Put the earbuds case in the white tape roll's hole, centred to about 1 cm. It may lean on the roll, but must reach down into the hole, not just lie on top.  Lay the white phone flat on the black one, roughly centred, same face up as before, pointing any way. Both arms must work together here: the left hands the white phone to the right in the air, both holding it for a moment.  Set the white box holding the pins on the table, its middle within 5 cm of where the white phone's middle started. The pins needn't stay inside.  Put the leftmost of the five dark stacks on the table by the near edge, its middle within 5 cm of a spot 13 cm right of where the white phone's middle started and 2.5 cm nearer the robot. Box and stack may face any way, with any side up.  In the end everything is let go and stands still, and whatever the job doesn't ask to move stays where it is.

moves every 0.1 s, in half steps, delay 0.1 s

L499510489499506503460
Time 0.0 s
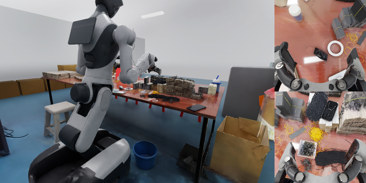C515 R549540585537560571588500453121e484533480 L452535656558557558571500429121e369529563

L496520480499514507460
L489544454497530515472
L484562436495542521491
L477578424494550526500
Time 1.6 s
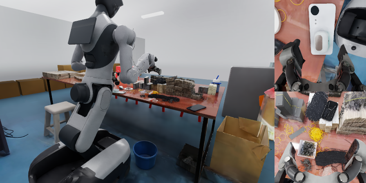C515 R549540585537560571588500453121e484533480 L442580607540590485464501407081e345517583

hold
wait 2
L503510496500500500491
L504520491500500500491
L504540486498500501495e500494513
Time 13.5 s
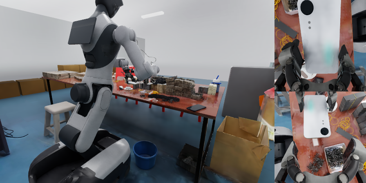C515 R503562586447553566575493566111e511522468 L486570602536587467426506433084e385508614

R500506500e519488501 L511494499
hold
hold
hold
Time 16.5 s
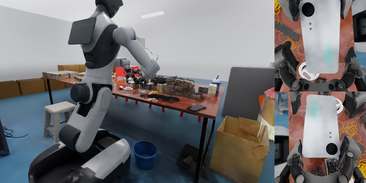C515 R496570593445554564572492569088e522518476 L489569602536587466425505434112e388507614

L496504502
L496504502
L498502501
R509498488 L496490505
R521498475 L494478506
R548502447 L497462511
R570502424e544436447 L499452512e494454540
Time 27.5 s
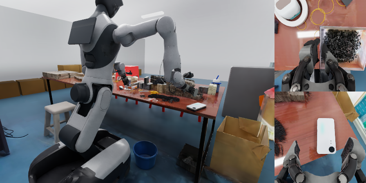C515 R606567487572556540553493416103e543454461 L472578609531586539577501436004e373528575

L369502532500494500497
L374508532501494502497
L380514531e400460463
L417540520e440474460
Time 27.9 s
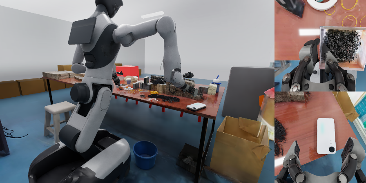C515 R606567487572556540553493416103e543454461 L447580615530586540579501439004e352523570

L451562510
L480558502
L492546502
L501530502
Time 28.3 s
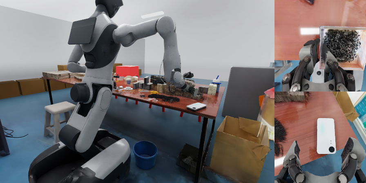C515 R606567487572556540553493416103e543454461 L438590617529587541580501440004e345520565

L500522500
L503510501
hold
hold
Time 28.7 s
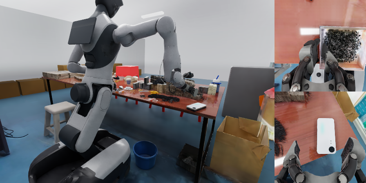C515 R606567487572556540553493416103e543454461 L438594617529586541580501440004e346521564

hold
L502500499499498498525
L502500499499498498525
L501498502500500500518
hold
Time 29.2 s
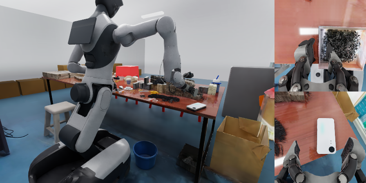C515 R606567487572556540553493416103e543454461 L438594616530587540580500440026e346521564

hold
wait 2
L499482503
L499466503
L510432510502498499529
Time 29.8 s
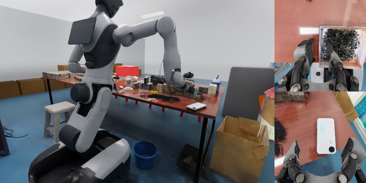C515 R606567487572556540553493416103e543454461 L438592616529587540580501440027e346521565

L519408515502498499529
L556402540504496495518
L581414557506494494500
L605442568506494494500
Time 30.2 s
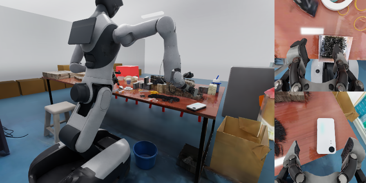C515 R606567487572556540553493416103e543454461 L444576622528587542582501443055e351523571

L612468573506494494500
L615490574504494495500e625518535
L615500574505492497500e627508529
L613506575504492498500
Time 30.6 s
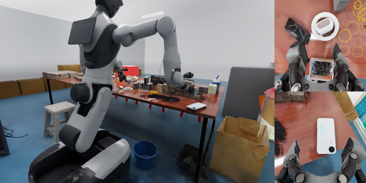C515 R606567487572556540553493416103e543454461 L466571636528584546584501446056e374527580

L612504576504492495500
L606504570503492496500
L599506565502494499500
L571502548502496499500
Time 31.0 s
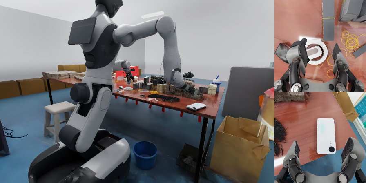C515 R606567487572556540553493416103e543454461 L488573651527582550587501451056e397524586

L545500528
L520502512
L508498502
hold
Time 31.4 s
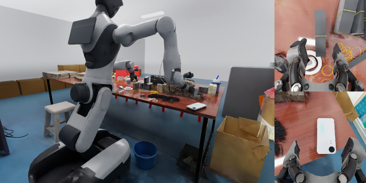C515 R606567487572556540553493416103e543454461 L496573657526582551588501452056e407519590

hold
L505510504501500497494
L506520511501500497494
L502540508498498501495
L502554504
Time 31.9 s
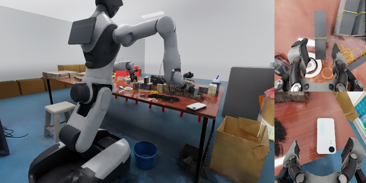C515 R606567487572556540553493416103e543454461 L496575658527581551588500452051e408519589

L501546497
L498534496
L502522499
L502520499
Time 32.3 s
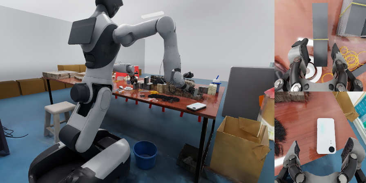C515 R606567487572556540553493416103e543454461 L497584658526582551588501453050e411518588

L500510500
hold
L502500499500500500460
L502500499500500500460
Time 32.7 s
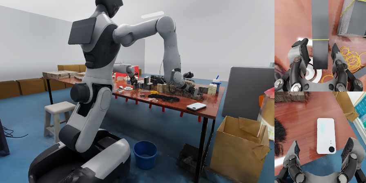C515 R606567487572556540553493416103e543454461 L497586659526582551588501453043e411518588

L500500500500500500464
L502500499500502500472
L502500499502500499472
L500500500502500499472
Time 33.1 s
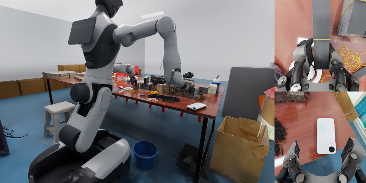C515 R606567487572556540553493416103e543454461 L497586659527582551588501453030e411518588

hold
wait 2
L498484496
L495468496
L491432491
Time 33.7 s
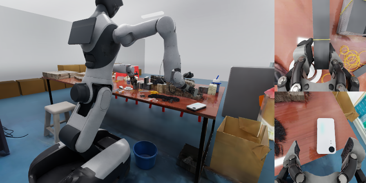C515 R606567487572556540553493416103e543454461 L496585658527582551588501453030e411518588

L484406483
L481416469
L476442456
L473474446
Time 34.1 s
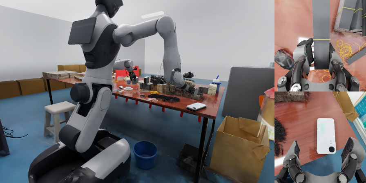C515 R606567487572556540553493416103e543454461 L492569653526582551588501453030e403521588

L475486445
L473496433500524500490
L471498420500546500490e421524472
L468504420500558500490e410516480
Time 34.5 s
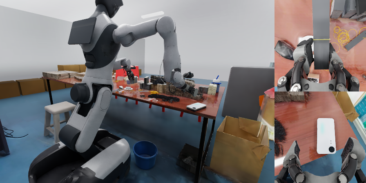C515 R606567487572556540553493416103e543454461 L487566640533582548582501442030e392525585

L472506419497564499490
L471506425500566500490
L473506424502568499490
L473506424500568500490
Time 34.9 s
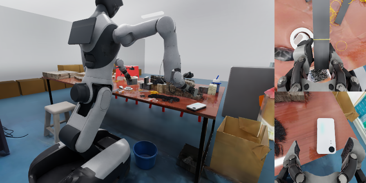C515 R606567487572556540553493416103e543454461 L482567623552582526545500410030e375526585

L471506425500566500490
L474504426502566499490
L473506424501568502490
L474506426500568500490
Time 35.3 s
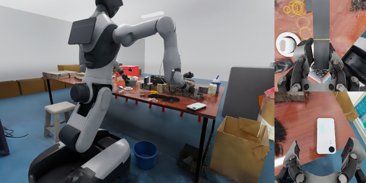C515 R606567487572556540553493416103e543454461 L477568605557582497494500400030e364522590

L477504428502568499490
L476514431501562502490
L480520434500558500490
L485546456500532500490
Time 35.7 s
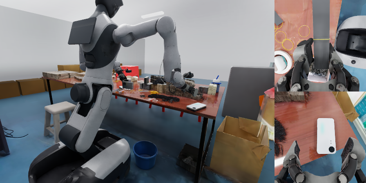C515 R606567487572556540553493416103e543454461 L472571589549582470447501415030e362518597

L491568475500506500490
L494564485e499498503
L496548488e503492514
L499532503
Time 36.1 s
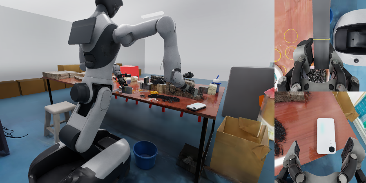C515 R606567487572556540553493416103e543454461 L470581584547581465441500420030e363519597

L499524503
L502512499
Le503494510
Le503494510
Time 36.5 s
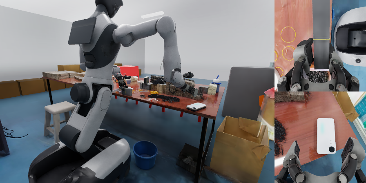C515 R606567487572556540553493416103e543454461 L470586584547582466441501420030e363518598

hold
hold
hold
L500500500500500500534
L500500500500500500534
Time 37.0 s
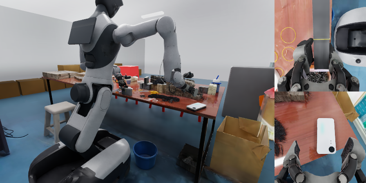C515 R606567487572556540553493416103e543454461 L470586584547582466440501420032e363517599

L500500500500500500528
L500500500500500500509
hold
hold
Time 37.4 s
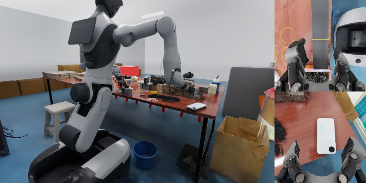C515 R606567487572556540553493416103e543454461 L470586584547582466440501420062e363517599

hold
L501484502
L501468502
L502432508
L500404513
L501390527e490464544
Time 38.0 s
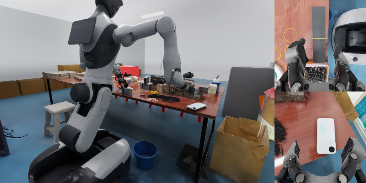C515 R606567487572556540553493416103e543454461 L469577584546582465440499420062e362515601

L496392534e491458550
L495424532
L499452523
L499480512
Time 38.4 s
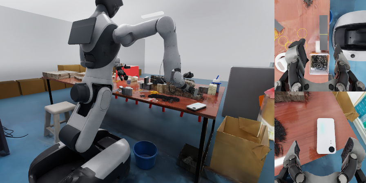C515 R606567487572556540553493416103e543454461 L468559589546582465440500420062e360509608

L502492508
hold
hold
hold
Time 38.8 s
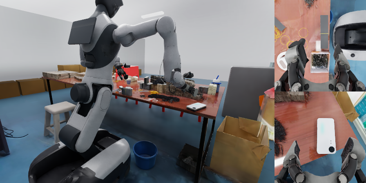C515 R606567487572556540553493416103e543454461 L468557590547582466440500420062e360508609

hold
hold
hold
hold
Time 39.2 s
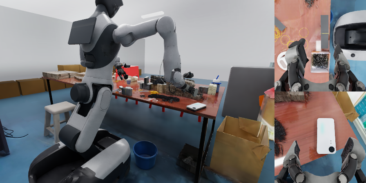C515 R606567487572556540553493416104e543454461 L468557590547582466440500420062e360508609

hold
hold
hold
hold
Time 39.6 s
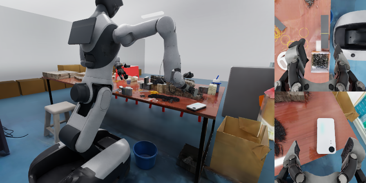C515 R606567487572556540553493416104e543454461 L468557590547582466440501420062e360508609

hold
hold
hold
hold
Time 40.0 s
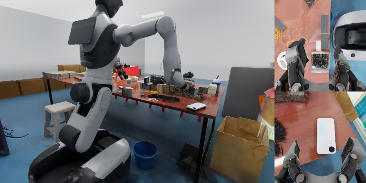C515 R606567487572556540553493416104e543454461 L468557590547582466440501420062e360508609

done
